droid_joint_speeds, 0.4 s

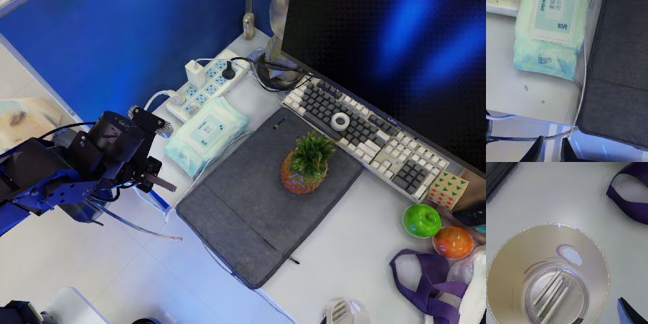R joints 16 87 32 23 0 0, 388 -197 79, 80 21 -56, 26 -97 1, 87. L joints -7 90 87 -57 -9 -13, 394 287 211, 48 8 -87, 16 -99 0, 12. Camera 320 15 773, 30 23 -92, 61 -79 1

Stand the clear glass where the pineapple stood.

[0.00, -1.00, -0.20, -0.79, 0.00, 0.00, 0.00, 0.00, 0.00, 0.00, 0.00, 0.00, 0.00, 0.88]
